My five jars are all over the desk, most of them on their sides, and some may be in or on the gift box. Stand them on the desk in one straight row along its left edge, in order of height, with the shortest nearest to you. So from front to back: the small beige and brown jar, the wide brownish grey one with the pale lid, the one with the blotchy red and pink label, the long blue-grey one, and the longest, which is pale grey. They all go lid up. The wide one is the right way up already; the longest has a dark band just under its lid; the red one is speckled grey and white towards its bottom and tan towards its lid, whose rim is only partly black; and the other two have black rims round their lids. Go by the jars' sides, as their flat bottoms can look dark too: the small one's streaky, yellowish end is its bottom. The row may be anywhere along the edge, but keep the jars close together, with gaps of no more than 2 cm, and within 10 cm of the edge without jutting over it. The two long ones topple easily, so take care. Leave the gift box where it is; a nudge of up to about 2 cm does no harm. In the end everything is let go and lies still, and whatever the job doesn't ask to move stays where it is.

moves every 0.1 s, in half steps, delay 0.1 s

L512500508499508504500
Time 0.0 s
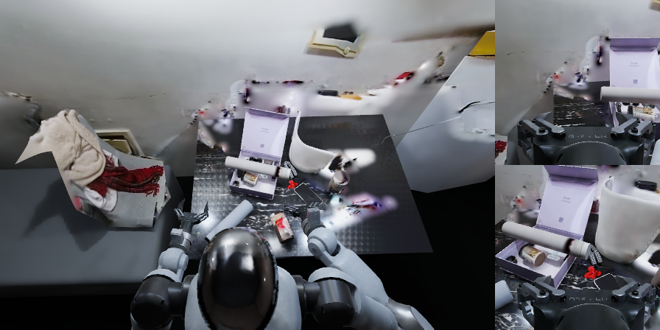C558 R548780384487556582599499516102e616745253 L440783385514525596599500486102e410758224

L524502518497518509500
L534502529498526513500
L541506535497532515500
L545506537495534517500
L543506537495532517500
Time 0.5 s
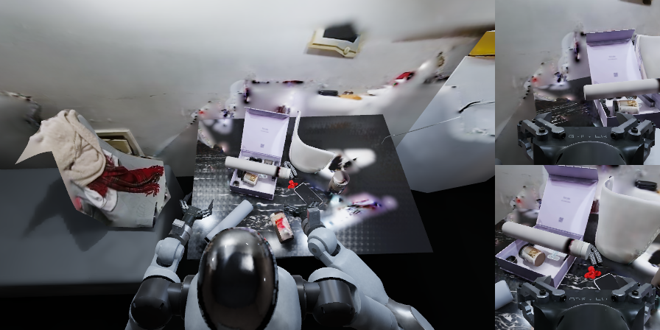C558 R548780384487556582599499516102e616745253 L449783392533531589592511462102e398760237

L545506539495532517500
L546506541495532519500e433494605
L546506541496532521500e436488611
L547508538495532519500
L548508540494532521500
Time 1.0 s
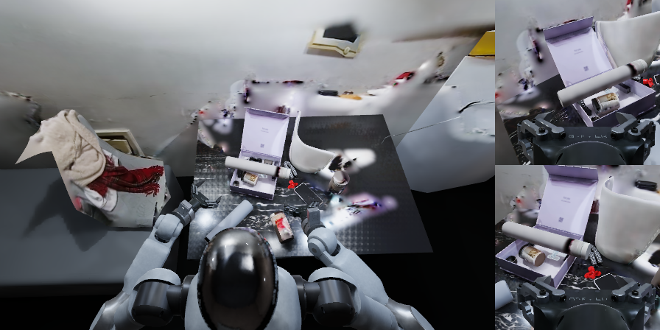C558 R548780384487556582599499516102e616745253 L462784401552541575574523436102e383759264

L546510543494530523500
L547506546494528523500
L549510544492528524500
L547508546494528523500e498466628
L547510546492526526500e508462627
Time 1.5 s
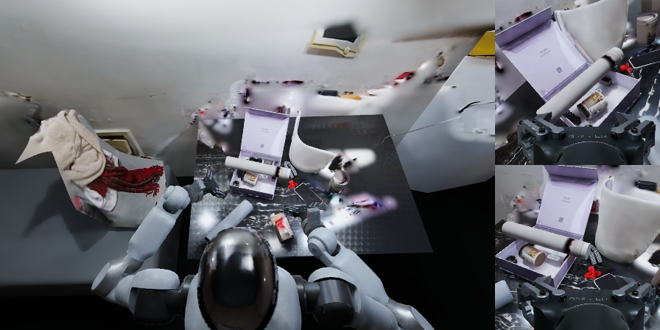C558 R548780384487556582599499516102e616745253 L476785411560557556547531418102e381754296

L543512547493526528475
L549506546492526526475
L545510545491524528482
L547510545491522528500
L544510543491520528500
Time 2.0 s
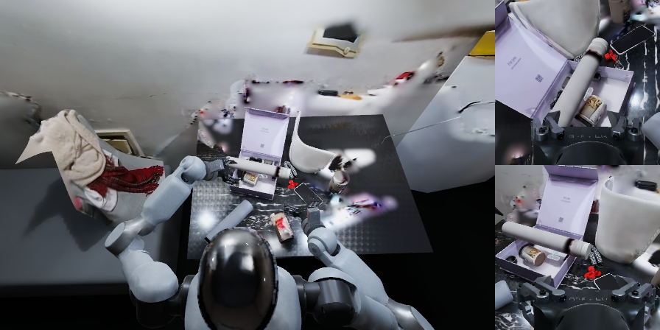C558 R548780384487556582599499516102e616745253 L488787422555575538518534407077e390743327

L542510543491520530500
L540510542491520532500
L538510540491520532500
L536514540493518532500
L529516537495514529500
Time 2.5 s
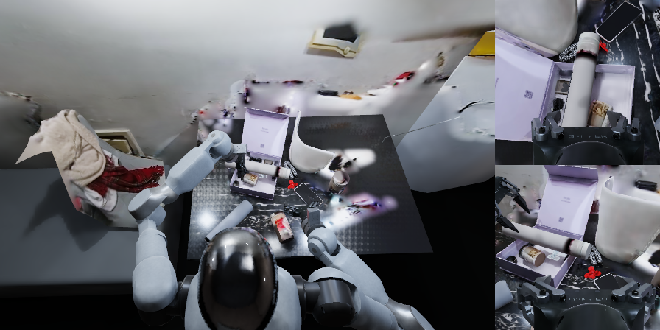C558 R548780384487556582599499516102e616745253 L500789431538590523490528405077e410729349

L516514523496508521500
L507514519497504515500
L507520517497506515500
L512518512496506513500e544464521
L506514511498504511500e533466516
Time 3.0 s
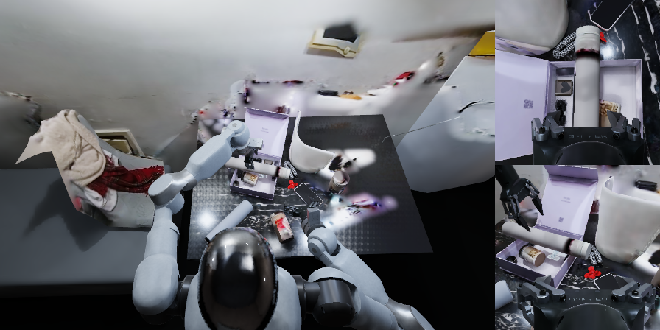C558 R548780384487556582599499516102e616745253 L506792434526595517479523405077e425721357

L499510514500502510500
L501512508
L500514502
L496518503
L498516502e500490502
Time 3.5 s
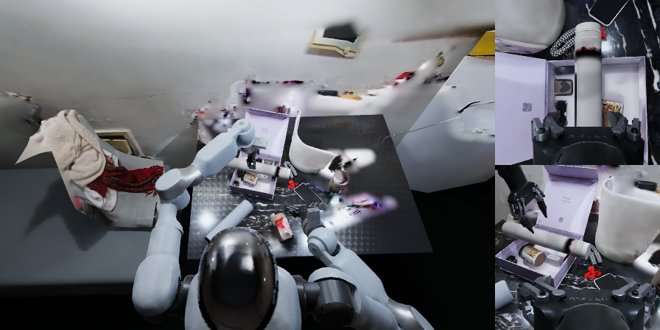C558 R548780384487556582599499516102e616745253 L506795436522596517477522405077e430717359

L500508502e501486504
L494500503
L498500502
hold
hold
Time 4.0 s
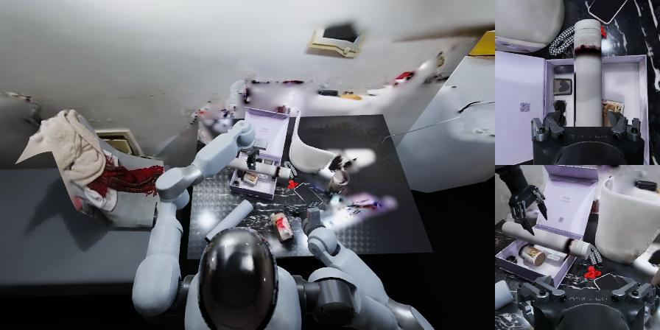C558 R548780384487556582599499516102e616745253 L506796437522596517477521405077e431717359

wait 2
L502520500
L504540499
L504552497
L503544504
L501534506
